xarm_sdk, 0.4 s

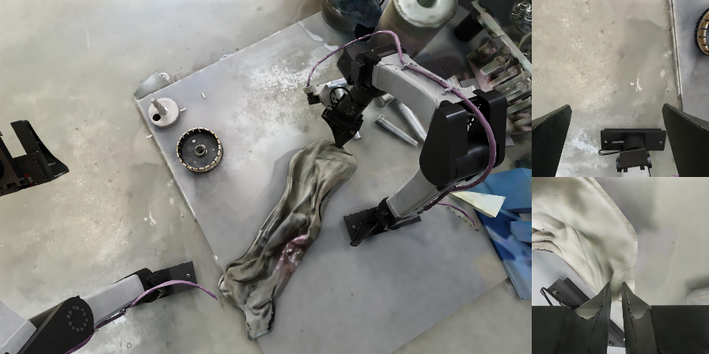R 240 -264 74, -24 41 -88, 59 -66 -47, 9. L 281 378 308, 45 0 -89, 1 -100 0, 87. Camera 73 -3 784, 18 -5 -98, -27 -96 0
right.set_servo_cartesian([239.9, -264.4, 74.1, -151.7, -4.8, 39.3])
right.set_gripper_position(91)
left.set_servo_cartesian([280.7, 377.9, 308.5, 179.8, -26.8, 0.9])
left.set_gripper_position(850)

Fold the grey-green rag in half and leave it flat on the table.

right.set_servo_cartesian([247.7, -257.9, 105.3, -154.0, -8.4, 38.6])
right.set_gripper_position(0)
